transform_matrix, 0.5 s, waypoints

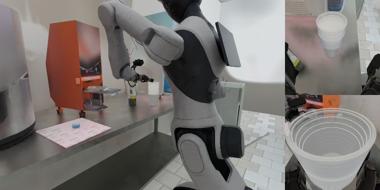R 295 -293 351, 68 74 -5, 74 -68 0, 91. L 347 -72 219, 7 -96 -26, -100 -7 -1, 120. Camera -350 797 335, 63 -75 -20, -77 -64 0
right matrix: 0.033 0.737 0.675 0.295 0.042 -0.676 0.736 -0.293 0.999 0.004 -0.053 0.351; gripper: 0.091
left matrix: 0.009 -0.998 0.068 0.347 -0.258 -0.068 -0.964 -0.072 0.966 -0.009 -0.258 0.219; gripper: 0.120

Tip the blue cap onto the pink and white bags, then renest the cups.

right matrix: 0.039 0.791 0.611 0.350 0.033 -0.612 0.790 -0.216 0.999 -0.011 -0.050 0.335; gripper: 0.081
left matrix: 0.007 -0.998 0.068 0.347 -0.258 -0.067 -0.964 -0.071 0.966 -0.010 -0.258 0.219
